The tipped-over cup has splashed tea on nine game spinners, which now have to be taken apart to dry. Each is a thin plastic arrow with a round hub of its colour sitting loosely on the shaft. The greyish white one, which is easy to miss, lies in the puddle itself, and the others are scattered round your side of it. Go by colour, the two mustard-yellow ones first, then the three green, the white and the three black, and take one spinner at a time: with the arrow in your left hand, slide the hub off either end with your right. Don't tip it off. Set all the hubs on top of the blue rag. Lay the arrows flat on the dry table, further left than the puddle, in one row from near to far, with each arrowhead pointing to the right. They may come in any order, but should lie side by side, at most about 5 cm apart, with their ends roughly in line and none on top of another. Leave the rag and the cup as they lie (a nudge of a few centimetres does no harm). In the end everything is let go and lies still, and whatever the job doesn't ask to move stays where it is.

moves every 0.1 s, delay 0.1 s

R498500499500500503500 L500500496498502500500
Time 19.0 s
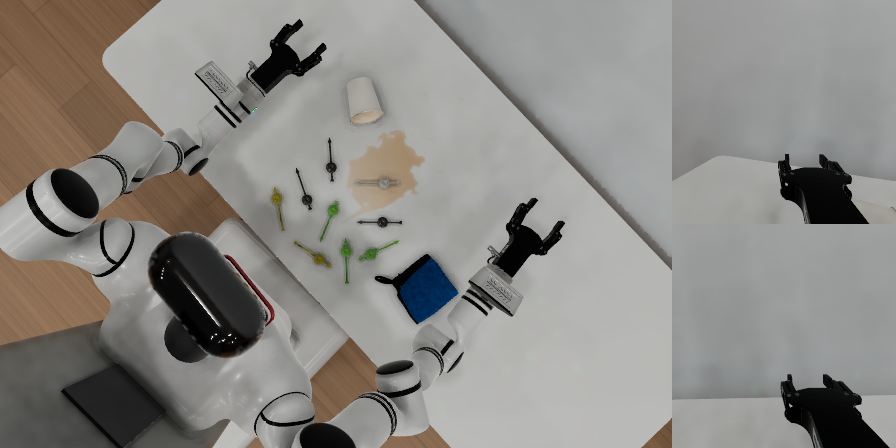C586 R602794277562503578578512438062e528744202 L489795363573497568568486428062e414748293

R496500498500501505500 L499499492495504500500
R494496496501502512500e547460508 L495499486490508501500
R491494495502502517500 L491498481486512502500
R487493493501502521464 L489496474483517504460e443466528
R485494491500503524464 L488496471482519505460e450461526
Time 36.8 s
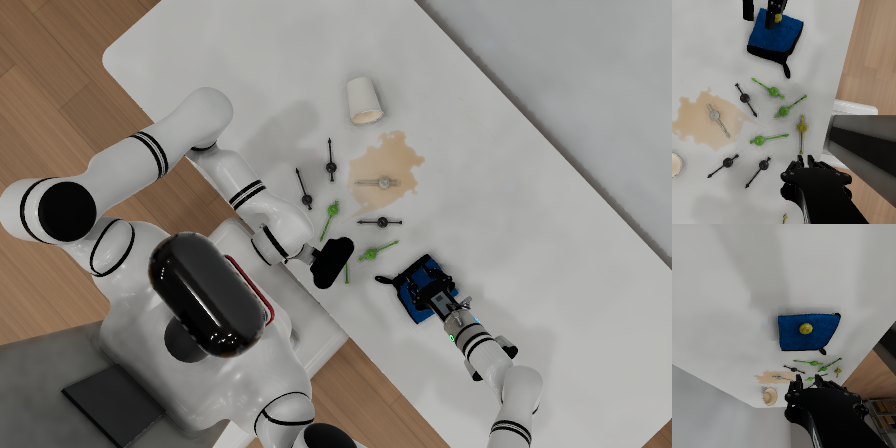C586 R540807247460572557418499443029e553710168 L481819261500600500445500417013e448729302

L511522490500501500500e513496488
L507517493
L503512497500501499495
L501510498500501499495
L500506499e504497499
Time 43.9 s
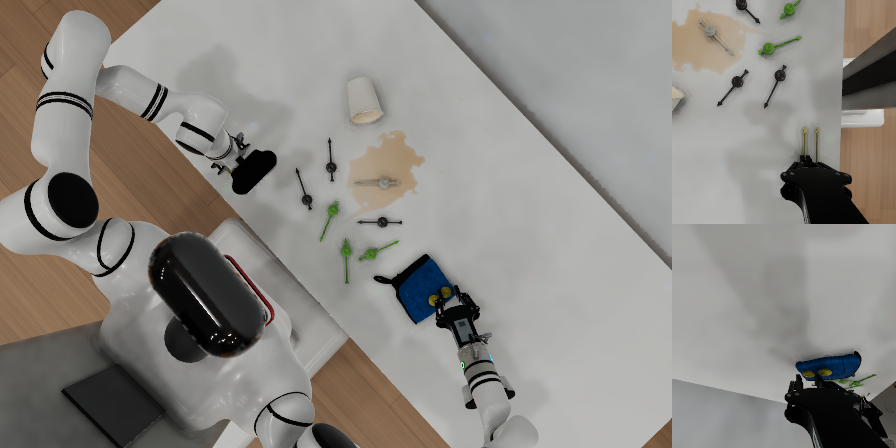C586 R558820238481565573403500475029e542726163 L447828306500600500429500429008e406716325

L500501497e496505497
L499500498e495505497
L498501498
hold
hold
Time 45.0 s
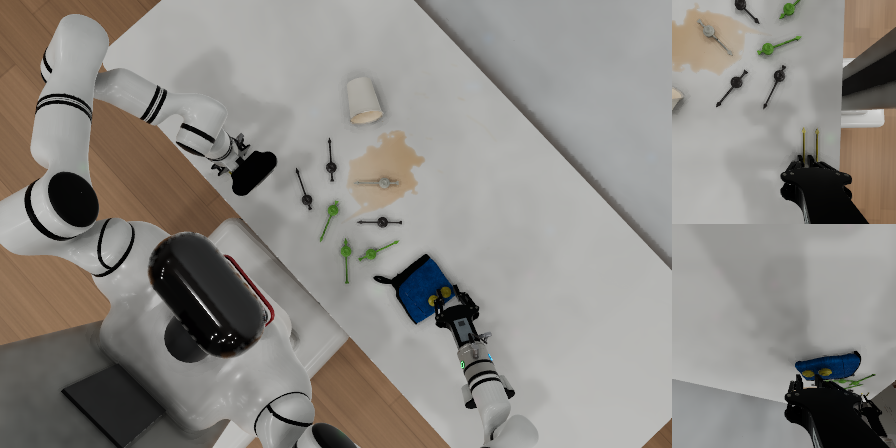C586 R557820238480565573403500474029e543725162 L447828305500600500429500430013e405717325

R501480499 L505469499500504499500
R500473498499499499500 L510463498500507499500
R494475501498494498500 L526473491500516498500
R489480504497491498500 L537486486501524497500
R481487511496487498500 L551494475500531495500
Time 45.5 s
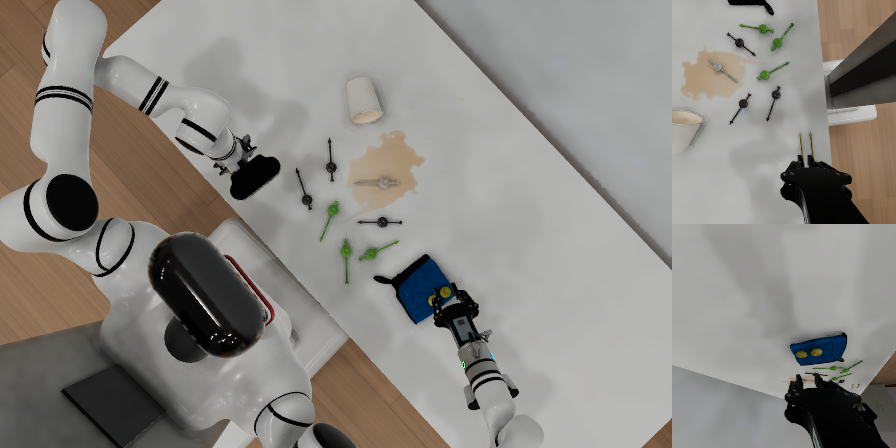C586 R554810240476566571405499469029e545717158 L453815302502600499418501442013e410710327

R476492516496483497500 L559498470500536495500
R476496517497483497500 L564499467500538494500
R479497517498485497500 L564499466500538493500
R485499512498490498500 L562499466501537494500
R490498509499494499500 L562499466502537494500
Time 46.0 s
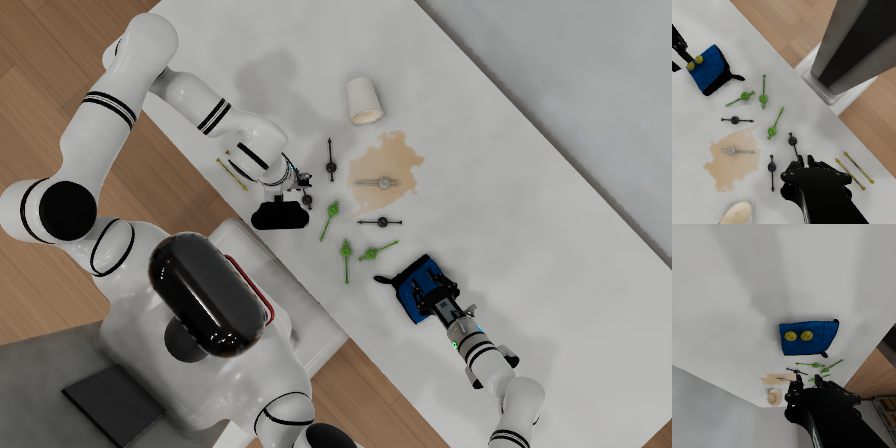C586 R542808246462571559416499446029e552711166 L482814289509599497401510504013e435711323

R496499504 L563499465503537493500
R500499502 L562499465503537493500
L562499465504536493500
L561499464504535493500
L553499467504532493500
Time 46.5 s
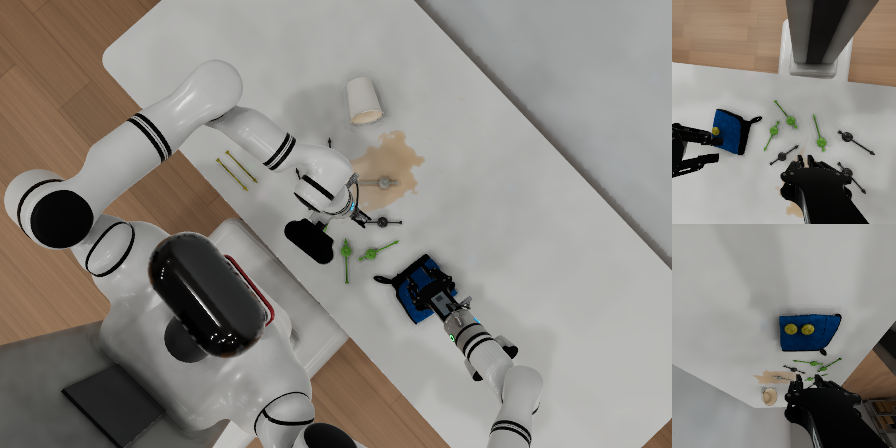C586 R540807247460572557418500443029e553710168 L513814275518598494427517566013e457711308

L546500471504527494500
L531501480503518496500
L520500485501511498500
L508500492501505499500e507496488
L503500497e504495495
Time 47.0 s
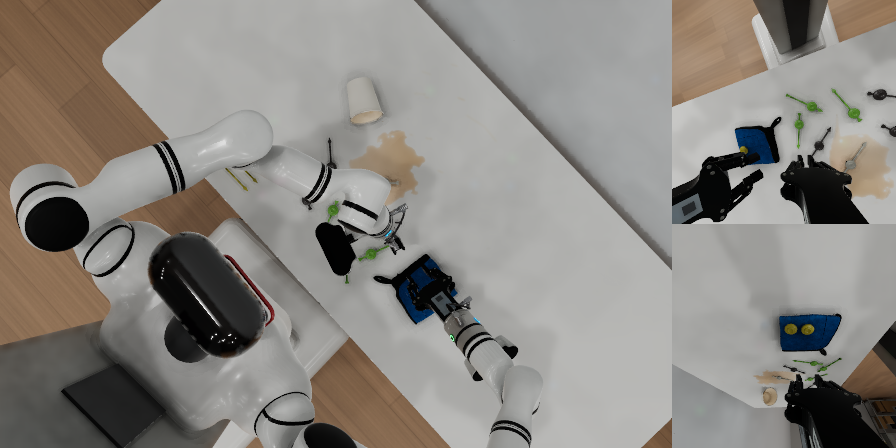C586 R540807247460572557418500443029e553710168 L531814265523597492457517589013e467712293

L501499498
L503498501
L502499501
L502499501
L502499501
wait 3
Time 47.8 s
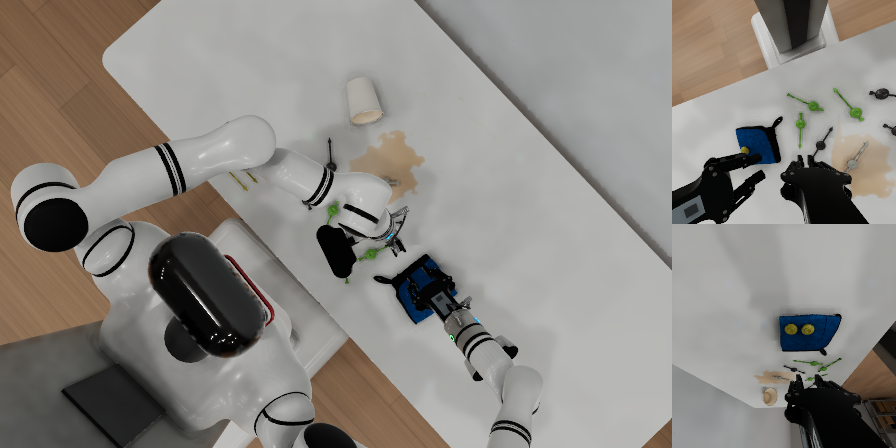C586 R540807247460572557418500443029e553710168 L531814264523597492457517589013e467711292

hold
L497505497
L494510494
L488520489
L485526485
L487525486
L491521489
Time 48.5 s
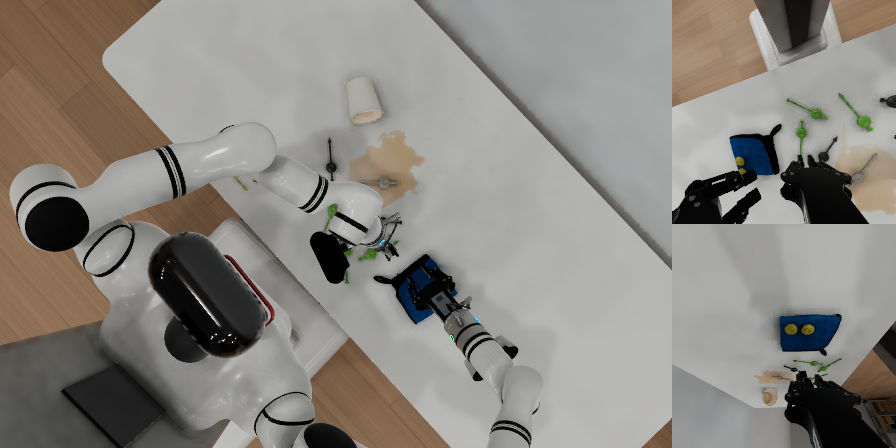C586 R540807247460572557418500443029e553710168 L528821261523597493457517589013e466714291

L496514495
L497509497
L499505498
L498503498
L498501498
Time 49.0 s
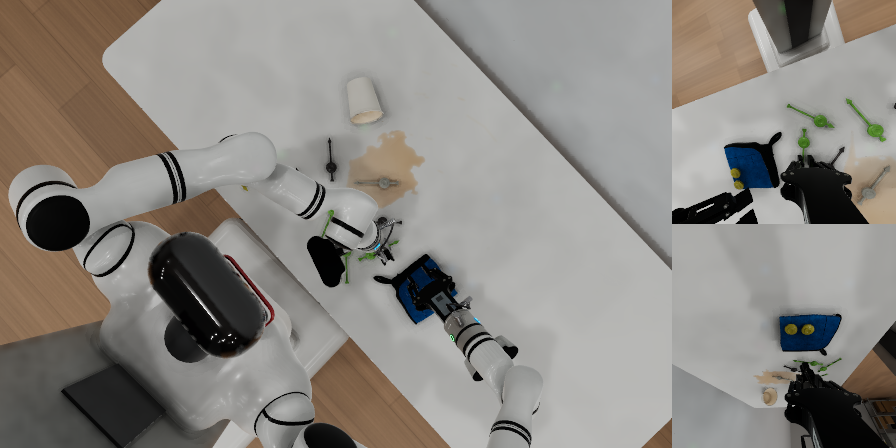C586 R540807247460572557418500443029e553710168 L527826260523597493457517589013e466718289

L498501498
L499501498
L499501498
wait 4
L500501500
L500502500
L500503500
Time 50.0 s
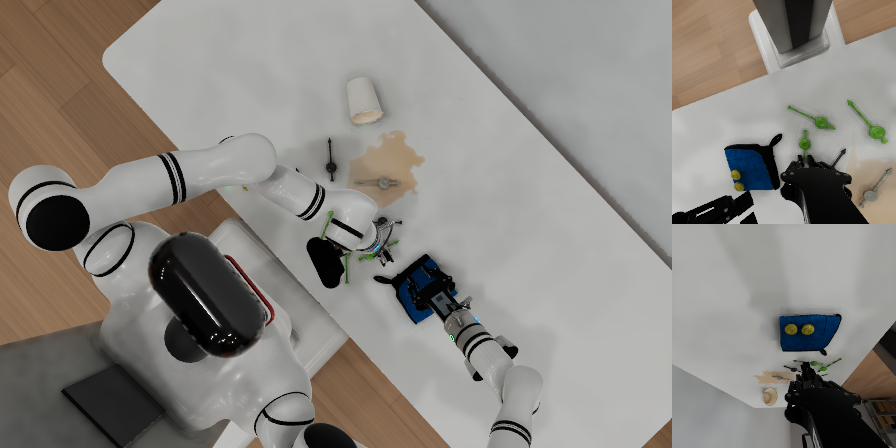C586 R540807247460572557418500443029e553710168 L526827260523597493457517589013e466718288

L500503500
L500504500
L500504500
L499503499
L500500500
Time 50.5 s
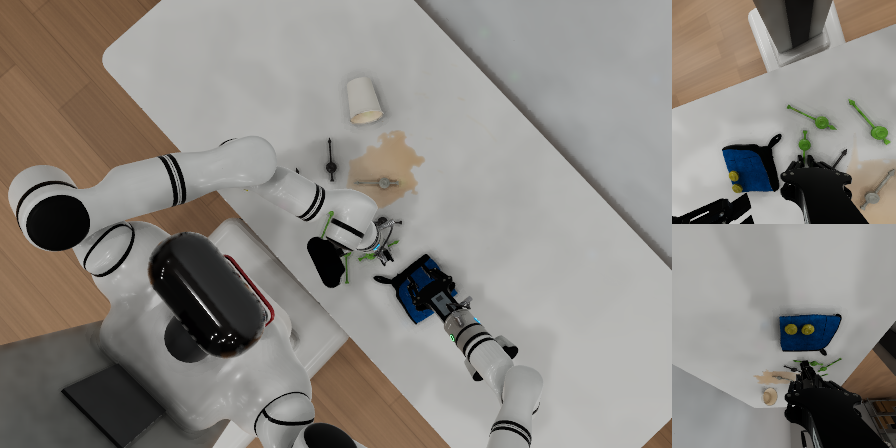C586 R540807247460572557418500443029e553710168 L527828260523597493457517589012e466719287

hold
L500499500
L499498500
L499499501
L500500502
L500500503
L500500502
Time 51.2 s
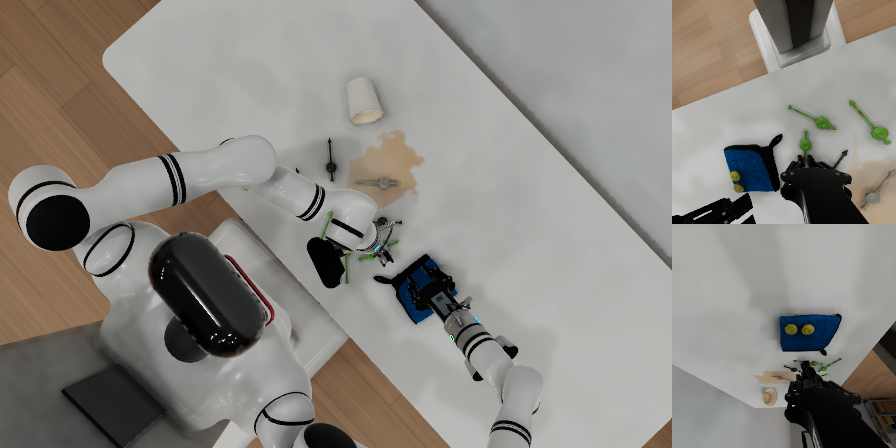C586 R540807247460572557418500443029e553710168 L526827259523597492457517589013e466719288

L500501501500500500495
L500502501500500500495
L500503501
L500502499
L500501498500500500493
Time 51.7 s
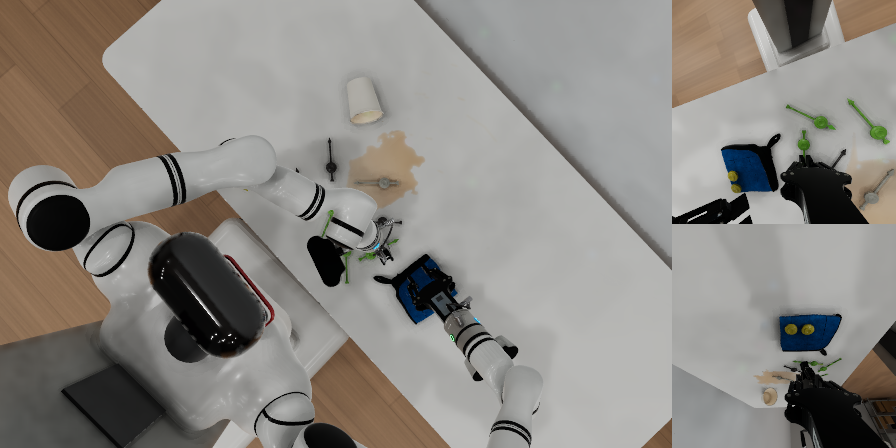C586 R540807247460572557418500443029e553710168 L526828260523597493457517589007e465719287

L501501499500500500493
hold
hold
hold
hold
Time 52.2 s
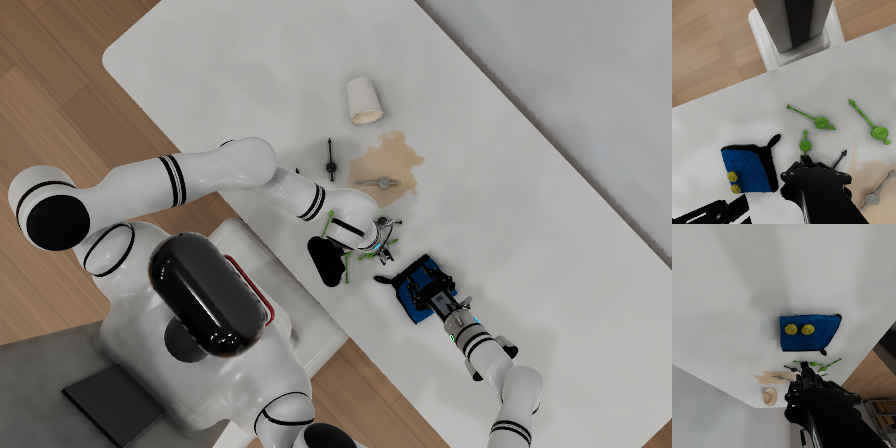C586 R540807247460572557418500443029e553710168 L526828260523597493457517589002e466719287

L500493499
L500486499
L499471504501498500499
L498459508501495500499
R499500500 L490460518503485500499
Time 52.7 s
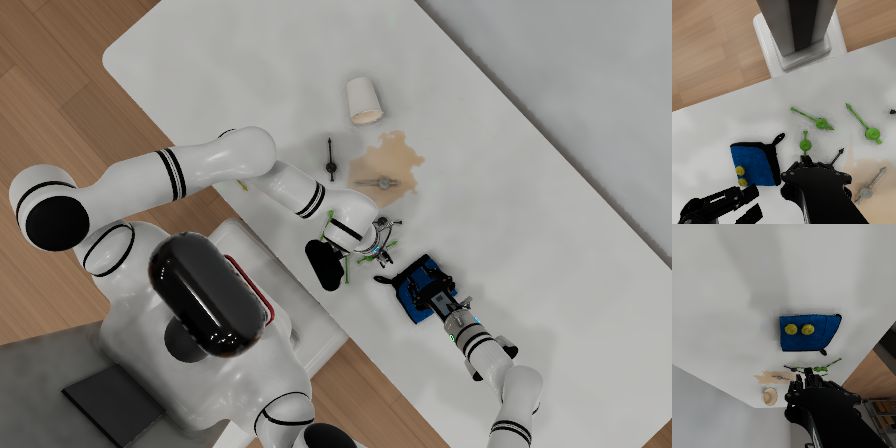C586 R540807247460572557418500443029e553710168 L525821258522597492454518587002e466715291

L482466527504474500499
R494498504501499500509 L471479534505464502499
R490496508501498501509 L466488539505456503499
R478492517503497503507 L460496541504453504499
R470489525505495503500 L459498539503452504499
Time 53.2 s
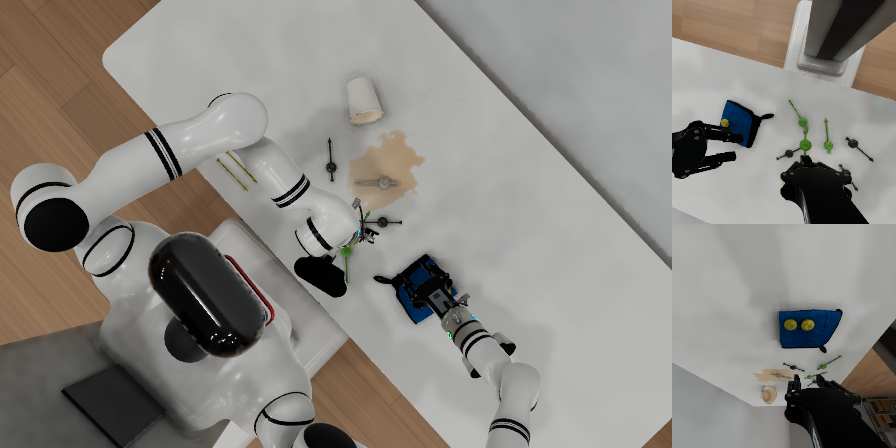C586 R538806250459571557419500442037e553711169 L511810272518598510410512543002e465705300

R459488532506494505500 L463499535502451505499
R457490535506494505500 L468499529500451505499
R454493536507493505500 L478500520499452505499
R455496535507493505500 L486500513499453505499
R460500531506494505500 L494501504499464504499
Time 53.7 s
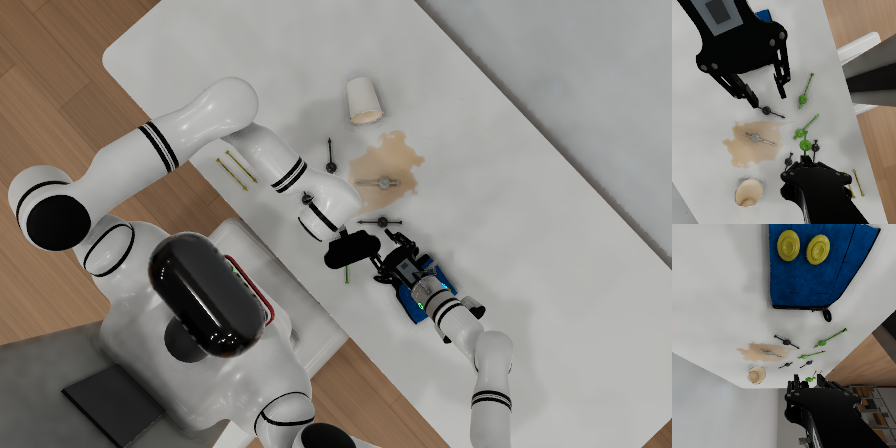C586 R519802265448561560425500434038e553716176 L496809286496598517410504456002e462707304

R465502528505495505500 L496501500499474503499
R471505522503496504500 L498500498499485501499
R475506518502497502500 L499500499499494501499
R483505511
R489503508 Le502495499
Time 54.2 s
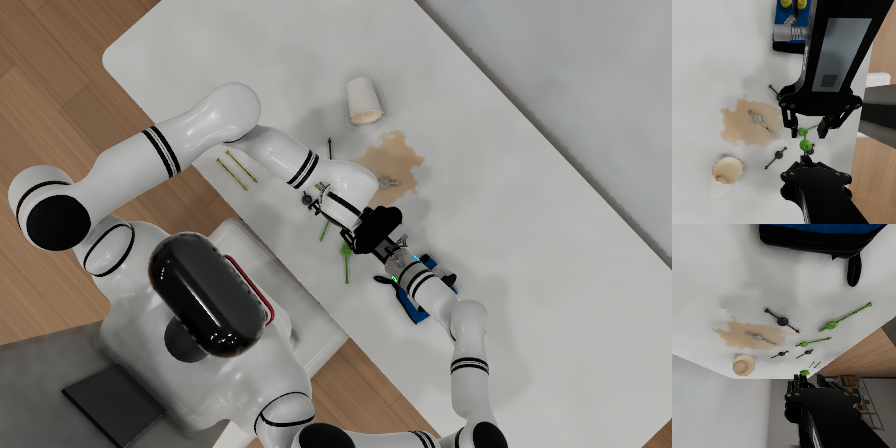C586 R505804276441555559429500430038e550724185 L495809286488598512429500429002e463708302

R494502504 Le502494500
R496501501 L502499501
hold
hold
hold
hold
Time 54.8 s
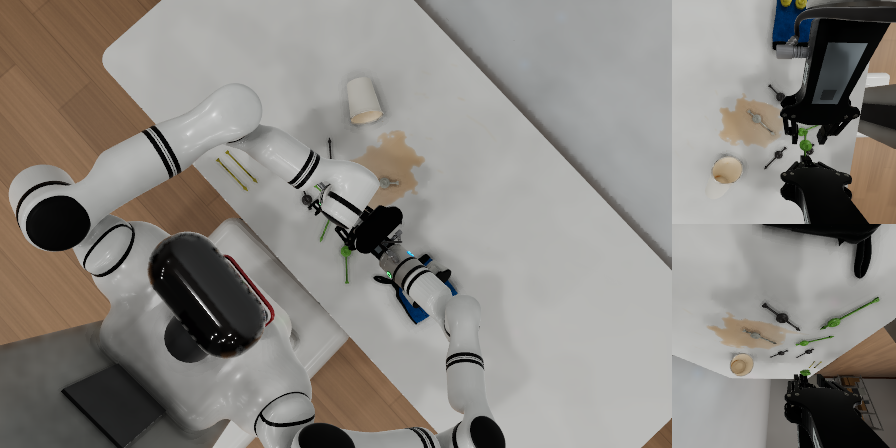C586 R503804277441555559429500430038e549725186 L495809286487598512429499429002e464707301

hold
hold
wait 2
R497503503
R495505506
R491508510
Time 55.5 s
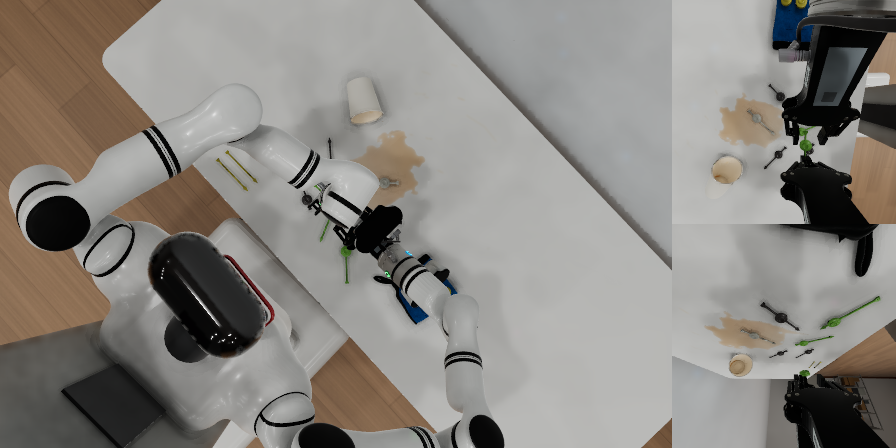C586 R502805278441555559429500430038e549726187 L495809286487598512429499429002e464707301

R490509513
R491506509
R495503506
R499502503500499500476
R500501502500499500476
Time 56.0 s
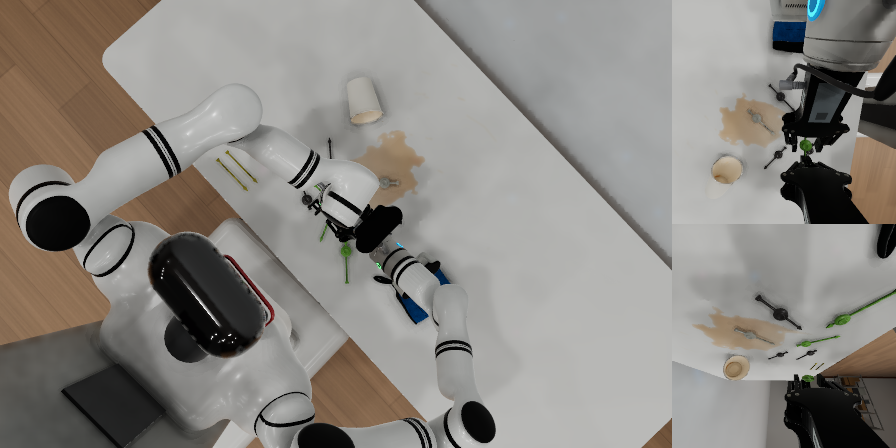C586 R499808281441555559429500429034e547729191 L495809286487598512429499429002e464707301

R499499501501500500484
R499498501501500500493
R500499500500500501493
R501500500500500500493
hold
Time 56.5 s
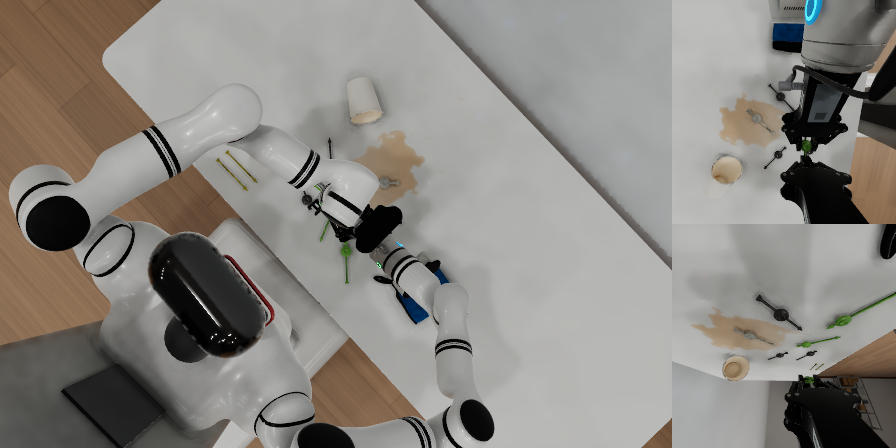C586 R499809281441555559430500429021e546729191 L495809286487598512429499429002e464707301

hold
hold
hold
R503500497
R506499494
R512499488
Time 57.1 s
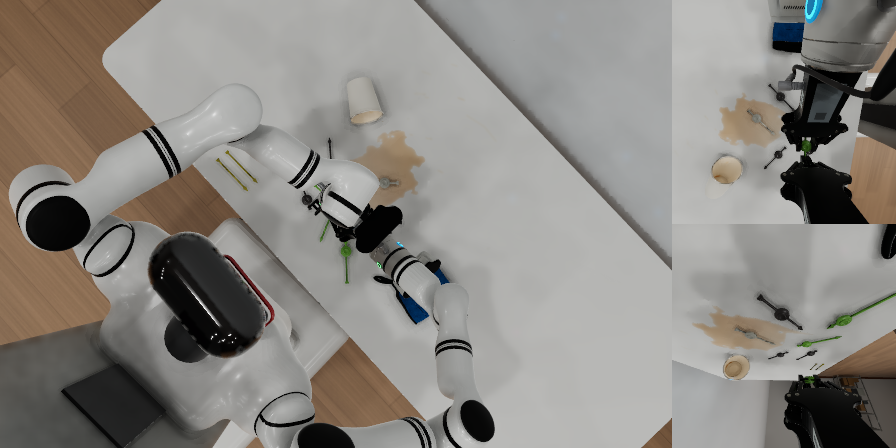C586 R499808281441555559430501429021e547729190 L495809286487598512429499429002e464707301

R517498483
R522499477
R524500474 L498500501
R527501469499504501490 L494500503501497499499
R529501466499506501490 L491500504501494499499
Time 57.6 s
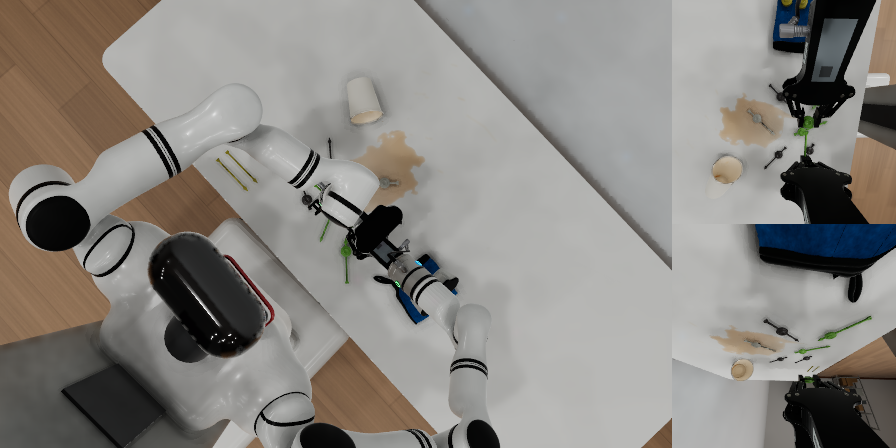C586 R509807272441554560429501429021e548727183 L494809286487598512430500428002e463707303

R534502458498511500504 L484500508500482497499
R538501454498515500500 L478500511500470494499
R540502449498517500500 L472500515500456492499
R540502449498518500490 L471500516500447491499e464496535
R538505449498519500490 L470500517499443492499e459497533
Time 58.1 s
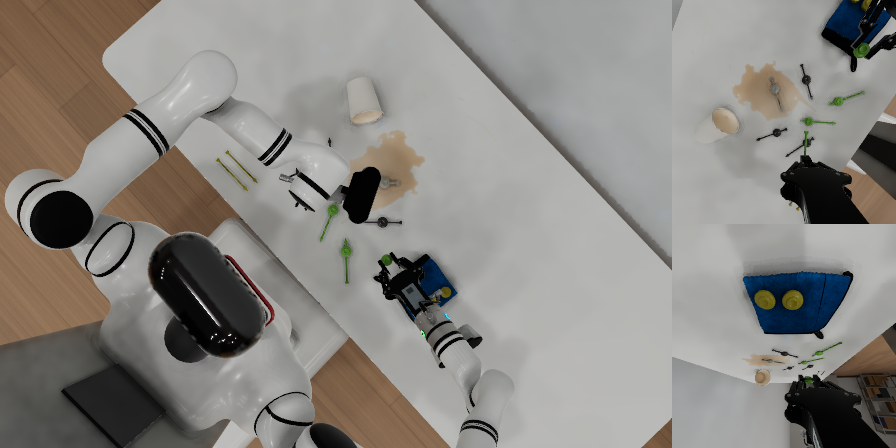C586 R527807252455555571416501446021e544723164 L484809290491599508479506402002e453707313

R538508449497519500504 L470500517498443492499
R532516455497517500500 L469500517497443493499
R528521463499514500500 L468500517496443495499
R515522477500509501500 L468502517495442496499
R507520488500506502490 L467503516495441497499
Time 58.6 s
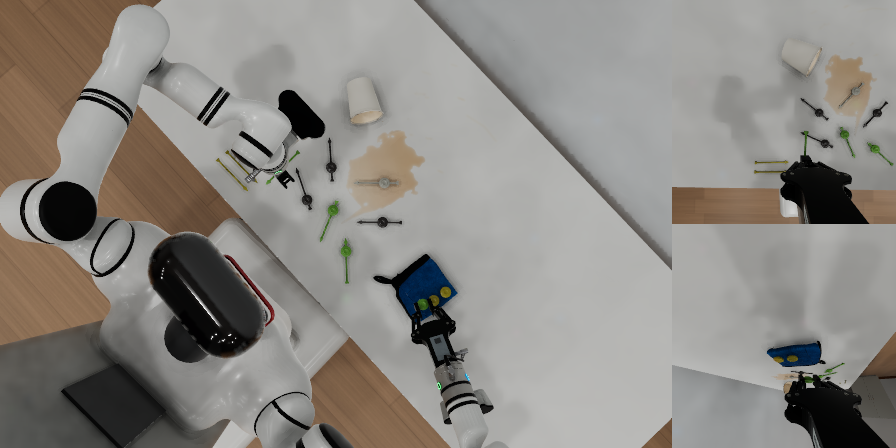C586 R545814231477558578404501471021e536723151 L470809297500600499576499434002e429709326

R501514498500502502504 L468510514494442498499e444505505
R499510502 L472516512492442498499e447507499
R498504504501500500514 L480522509491443500499
R497502502501500500509 L486527506491444501499
R498501501500500500506 L494528500492456501499
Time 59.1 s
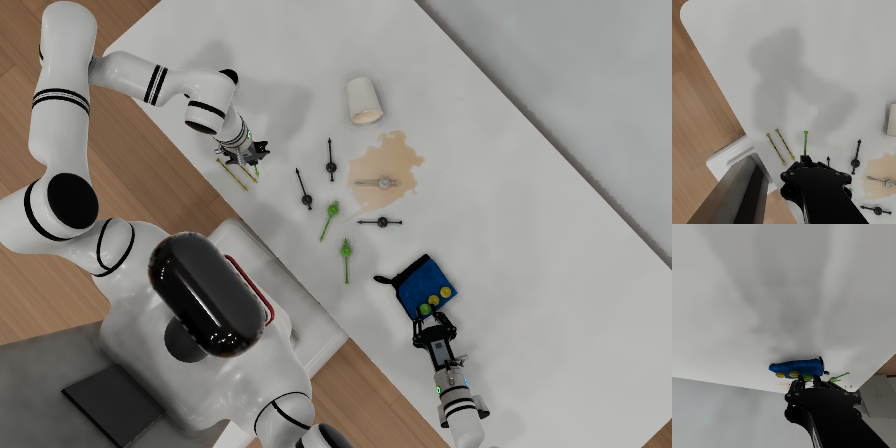C586 R546820229479558579403500474026e534728154 L458816304509599492593495536002e404713326

L497526495492467500499
Re496504500 L502520495495481499499
Re496504500 L500517496497492500499
R497501499 L502511496499498500514
L502507497499500500512
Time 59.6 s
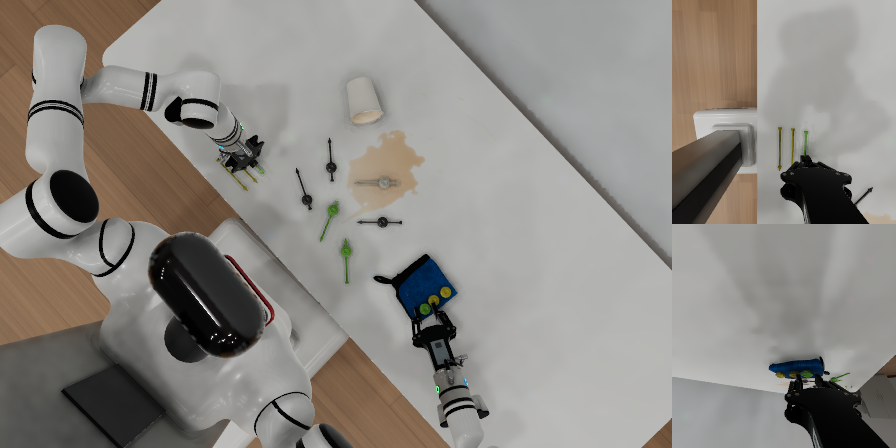C586 R546820229479558579403500474030e533729154 L456826304512599488571500571003e398722321

R502499501 L502503497499500499509
R501499501 L502501498
L502500498
L502500498
L502500498
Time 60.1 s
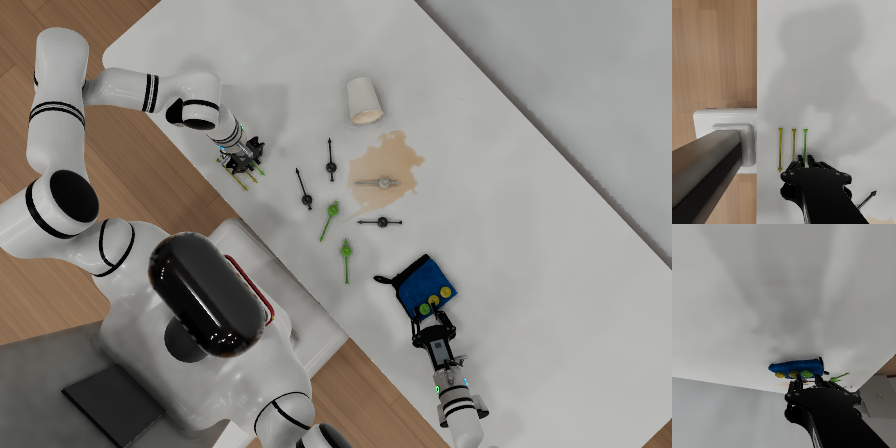C586 R546820229479558579403500474030e533729154 L456828304512598488571500571013e399723320

L502500498
L501500498
hold
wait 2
R500495500 L501490500
R500490500 L500480500
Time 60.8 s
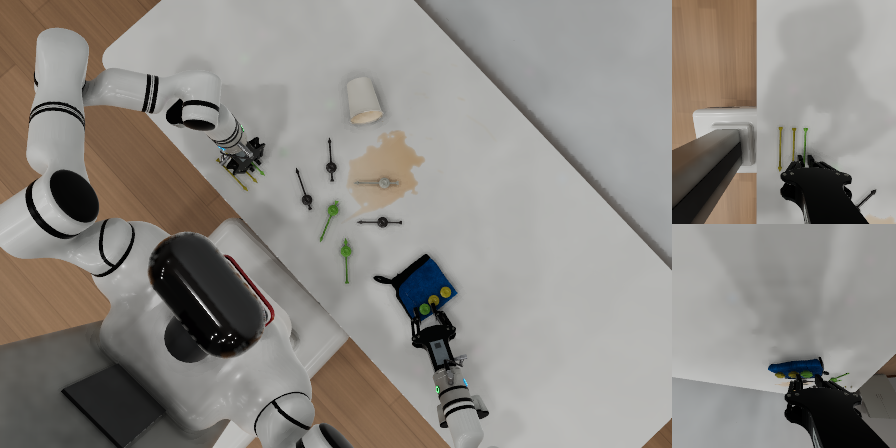C586 R545819229479558579403500474030e533728153 L457827303513598487571500571013e399722320

R502482500 L502471498501501501500
R502475501499498499500 L505468494502503501500
R500477507497494498500 L517477481502508499500
R499482513495491497500 L524490471503512499500
R497488524493486495500 L534497456503516499500
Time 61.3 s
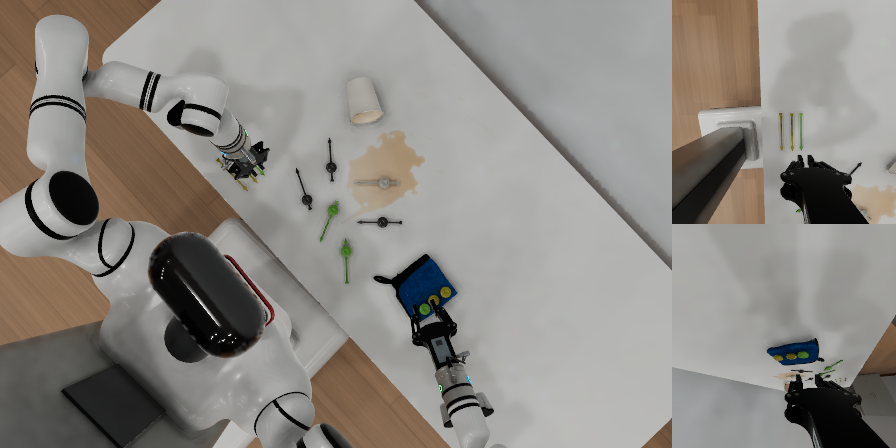C586 R544810232475559577405499470030e536721150 L461816298512599488575499566013e404719323

R496493530492483494500 L542498448503518499500
R497495532493483494500 L545498444502519499500
R498497530494484495500 L544498444503519499500
R500498523496488496500 L543499443503519499500
R500498517498492497500 L543499442503519499500
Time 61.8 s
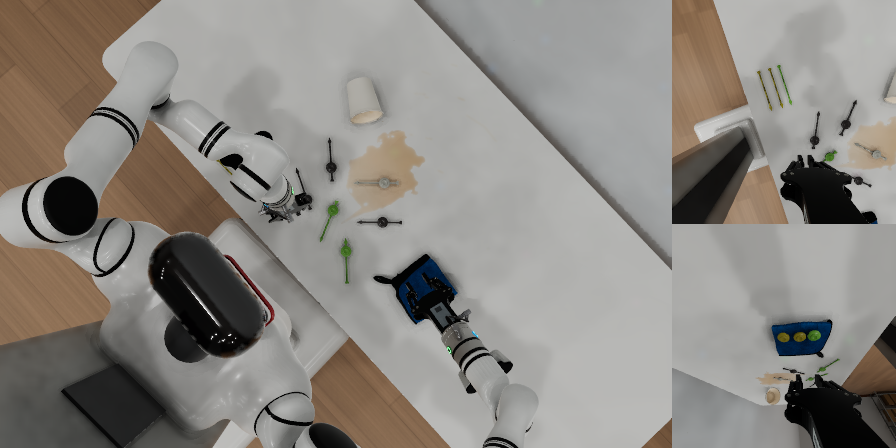C586 R540808244461570560415499447030e549713162 L481815274510599490591495541013e433725315

R499499507499496498500 L542499443503519499500
R500499503 L541498442502519500500e559486451
L535499448502517500500e551481452
R503500499 L532498455502515499500
R503500500 L521499469502510500500
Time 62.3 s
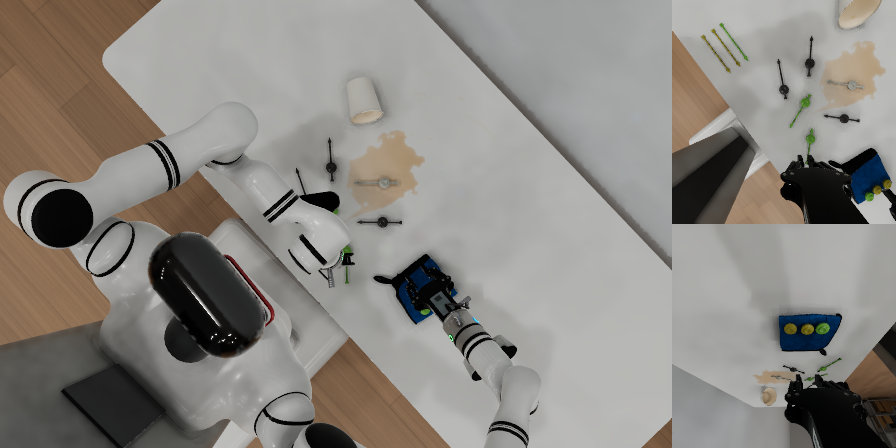C586 R540808247460571557418500442030e552713167 L501815249508599492599493511013e460722295

R502500500 L512500479501506500500
L504501491501503501500e510489489
L501500497e507490497
L502498501
L502499503
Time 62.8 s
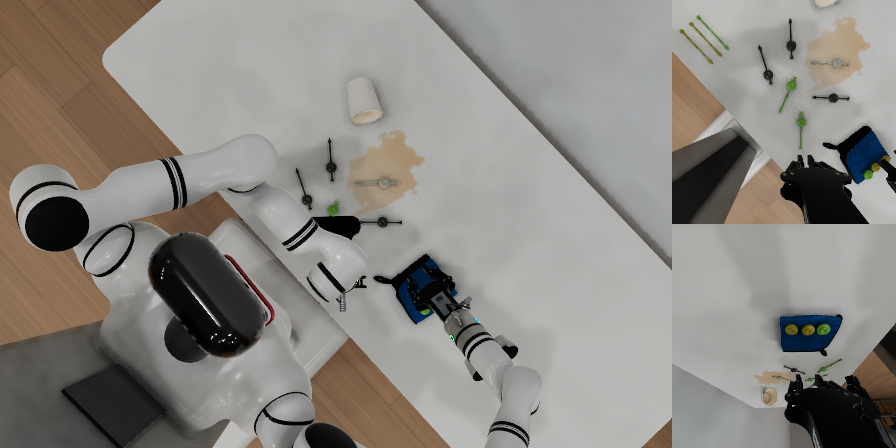C586 R540808247460572557418500442030e552712167 L505815241507599493600493503013e467718285

L501500502
L501500502
L501500502
hold
hold
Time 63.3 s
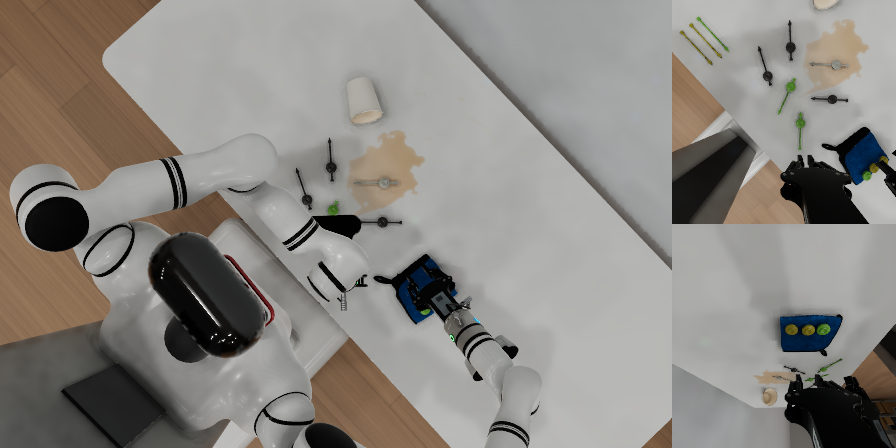C586 R540808247460572557418500442030e552712167 L506815241507600493600493503013e467718286

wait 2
L500505505
L501510510
L501519518
L502525522e496502508
L501523517e499500504
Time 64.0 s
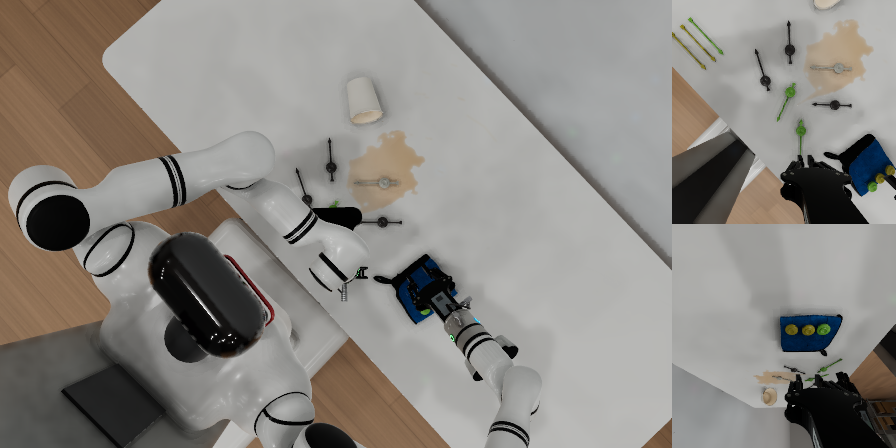C586 R540808247460572557418500442030e552712167 L506821247507600493600493502013e465720287

L503517508
L501513501499501499495
L498512498499501500495
L499507497
L499504498e504496496
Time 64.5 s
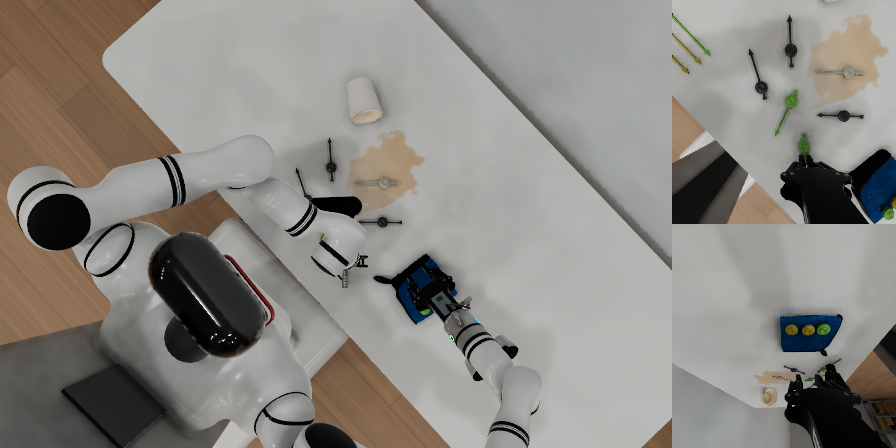C586 R540808247460572557418500442030e552712167 L507828251508599493600493503007e465721287

L499502497500500500493
L500501497500500500494
L500500497
L499500498
L499500498
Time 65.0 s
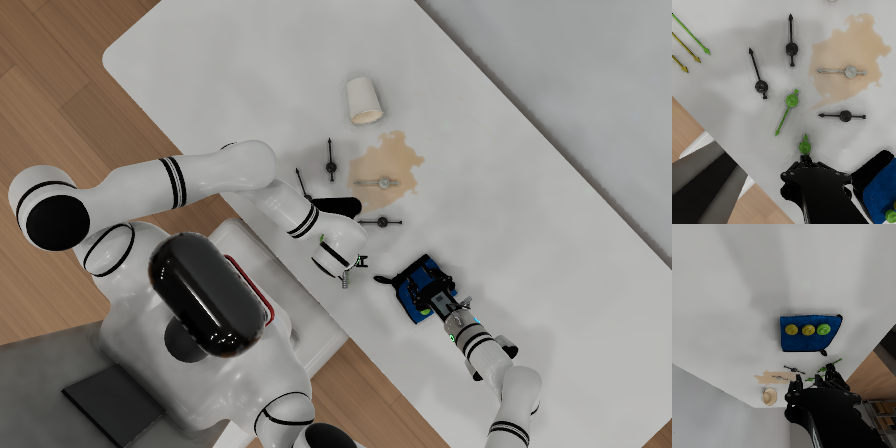C586 R540808247460572557418500442030e552712167 L507829250507600493600493503002e466719286

L499500498
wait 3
L500494499
L500488499
L501475505500502500499
L500466509501505500499
L500468518501517500499
L499473525501528500499
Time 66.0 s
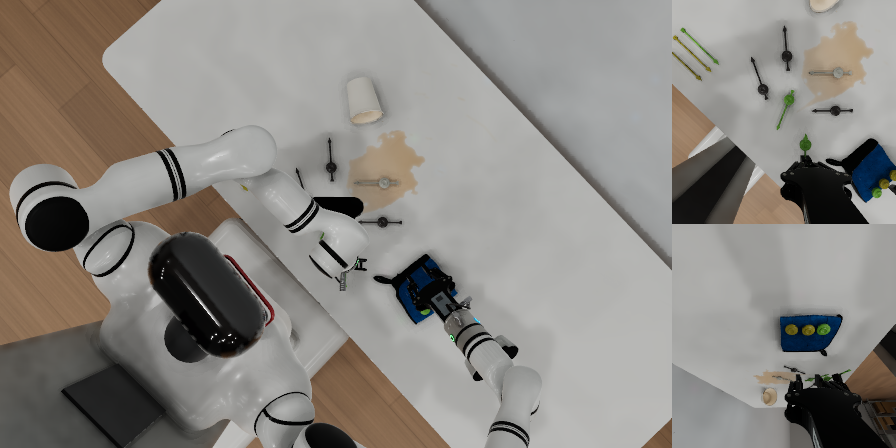C586 R540808247460572557418500442030e552712167 L505819250506599491600493493002e467714291

L498484534501538501499e499479519
L496492537501546501499e498484515
R498500502500500500508 L497496539502547500499
R496499503500500500508 L496498539502547500499
R487496511501498501506 L493499539502547501499
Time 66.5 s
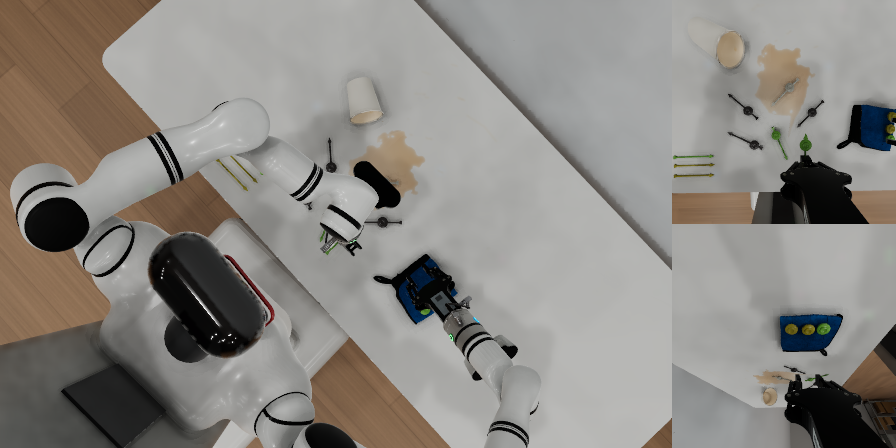C586 R540808248460572557418500443034e552712167 L503813265498600492562495422002e466707298

R480494518502496502500 L493499539502548501499
R468493529503495502500 L493500535502548501499
R460493535503494503500 L494500531502548501499
R456493538504492503500 L496499522502547500499
R458496538505492503500 L498499515502546499499
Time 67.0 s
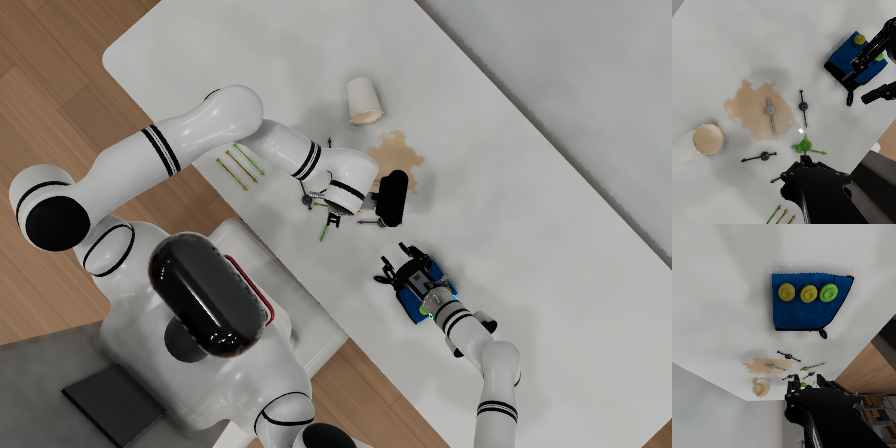C586 R526805259454568556422499437037e553714173 L499813281493600500474498403002e464706302

R461499534504493503500 L499499508501537499499
R465502530503494503500 L501499504501527499499
R472504525503496502500 L501499503501515500499
R477506520502497501500 L501499502501506500499
R484506513e498505515 L501500502e497506502
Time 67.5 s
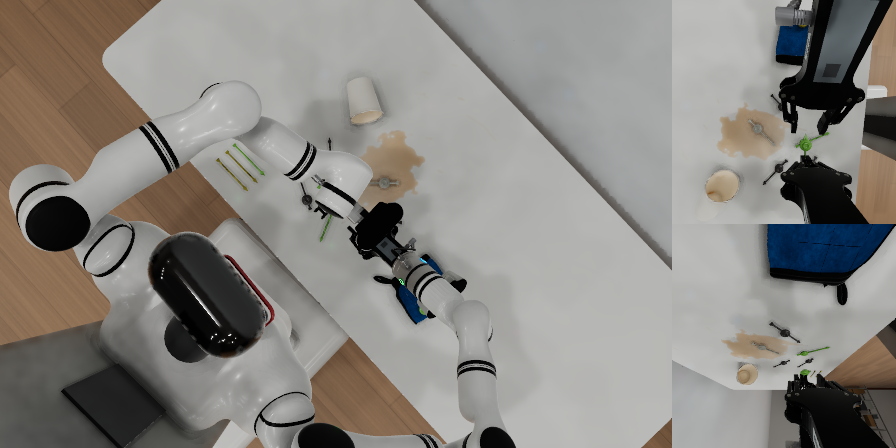C586 R510806273446563555428500430037e552720184 L499813283494600504430499428002e463705303

R490504509 Le496507502
R496501505 L497501501
R498500502 L498500502
hold
hold
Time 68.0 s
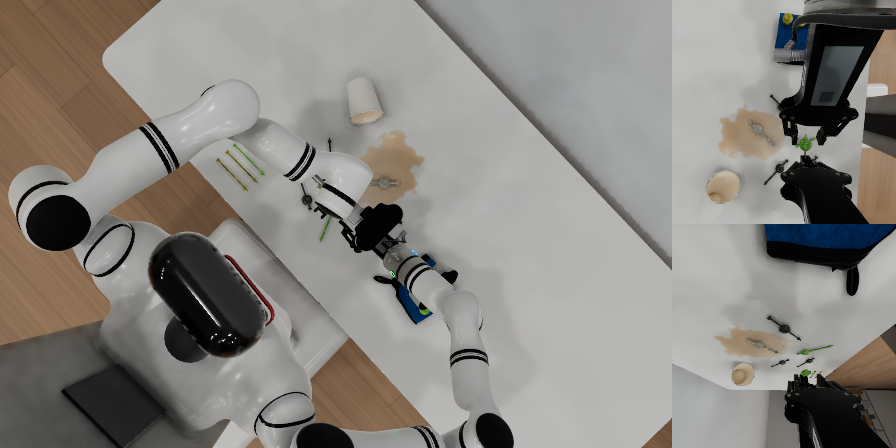C586 R507807276445563555429500429037e551722188 L499813283494600505429500429002e462706304

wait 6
R497503503
R495506505
R493509508
R491511509
R493509507
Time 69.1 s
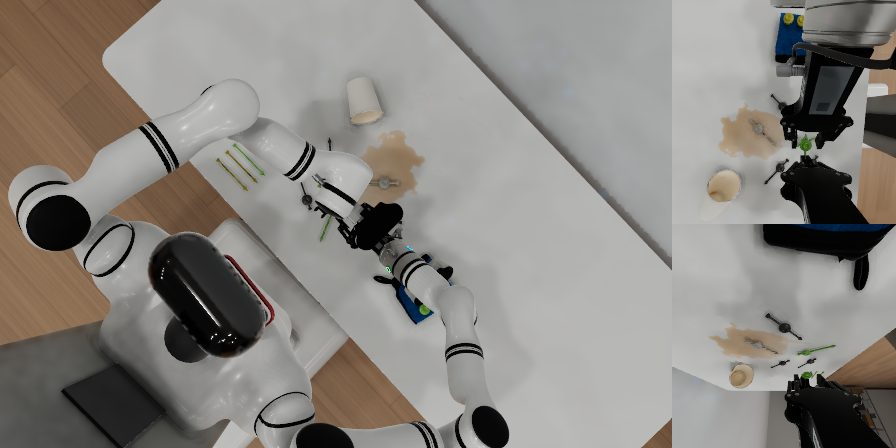C586 R505810278445563555429500430037e550724190 L499813284495600505429500429002e462706304

R495505504
R499502501500500500476
R500501500500500500476
R501501500500500500484
R500501500500499500494
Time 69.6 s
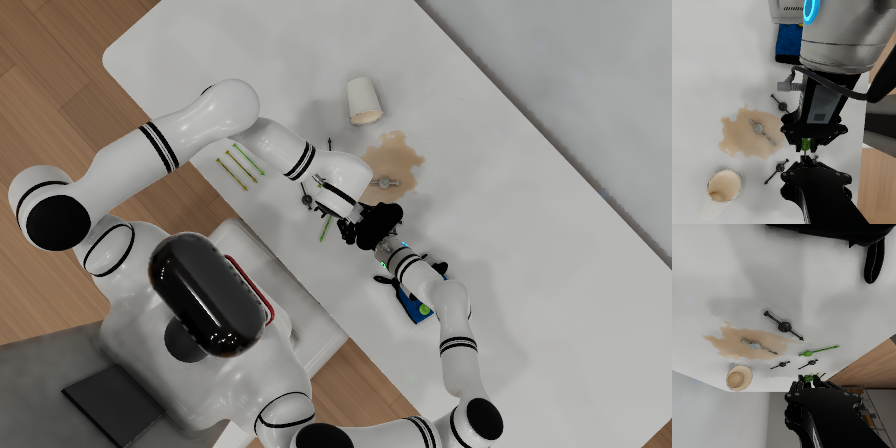C586 R503811280445563555429500430020e549726192 L499813284495600505429500429002e462706304

R500501499500500500494
R500501499500500499494
R500501499500500499504
hold
hold
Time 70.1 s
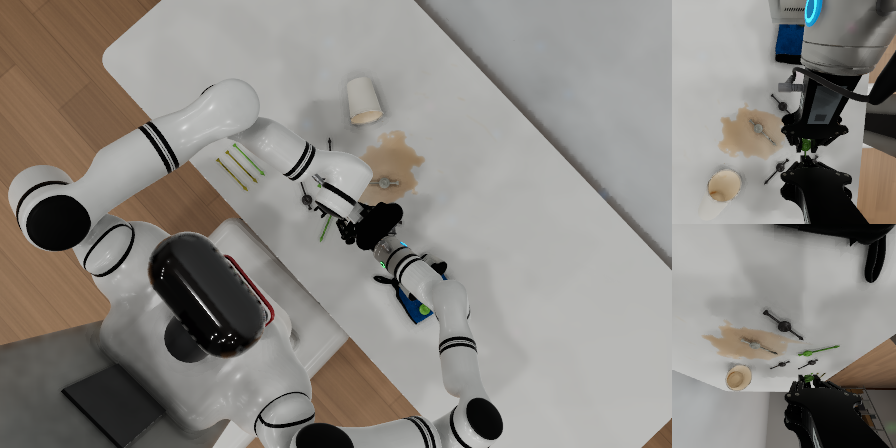C586 R503811280445563555429500429020e549726192 L499813284494600505429500429002e462706304

R504500497
R506500494
R513499488
R517499483
R523499478
R524499476 L499500500
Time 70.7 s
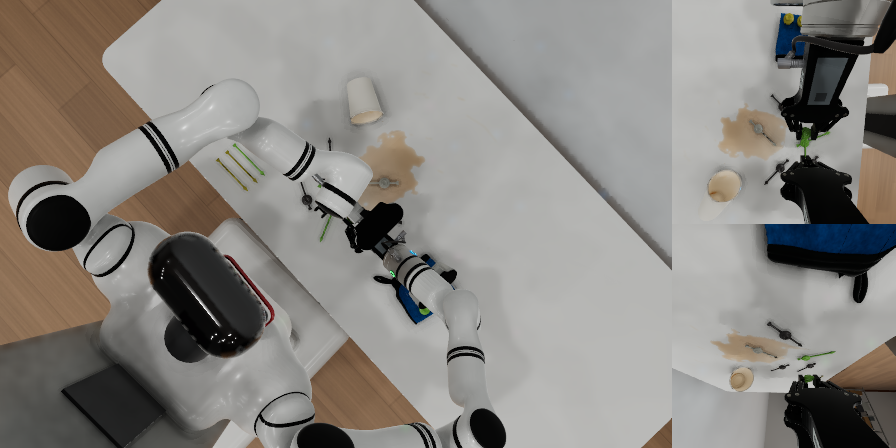C586 R508811274445563555430501429020e550725188 L499813284495600505429500429002e462706304

R529500472500504501500 L490500507
R532500470500507501500 L481500513
R538501463500512502500 L466500524
R543500460501516502500 L456500531e459500540
R545503455500519502500 L447505539e448504541
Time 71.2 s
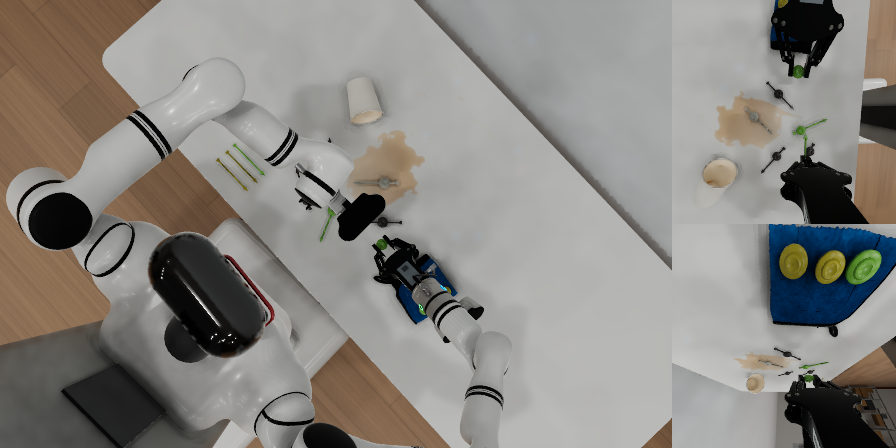C586 R525811260451561562422501437020e548723175 L489813289495600505428500430002e455705312

R544503455500519502500 L443510542
R539508460500518501500 L443517540
R534512464500516501500 L447522538
R522516475501511502500 L459523528e450517511
R513519486501508502500 L470522519e459521503
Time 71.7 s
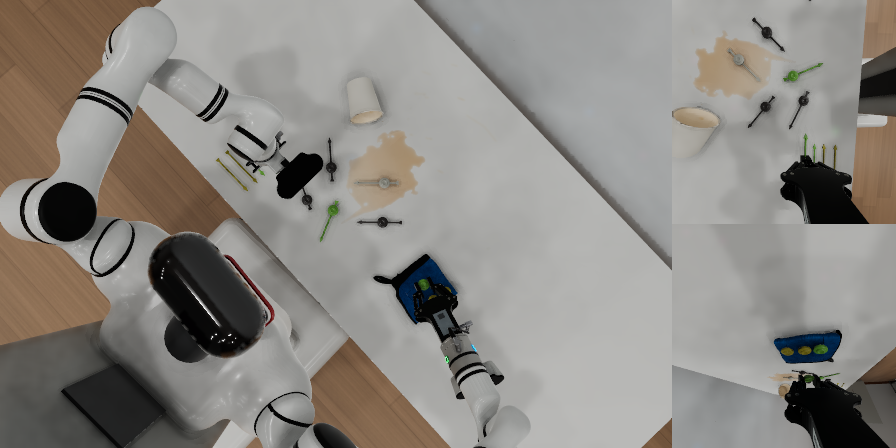C586 R545814241470561574408501461020e542724160 L463820308495600506428500430002e431707326

R503515498501504502500 L482519508
R499511502 L490516502
R499504504501500501514 L501509498499500499514
R499502504501500500509 L501506496499500500512e491514495
R500500503500500500506 L501503498499500500509e491512496
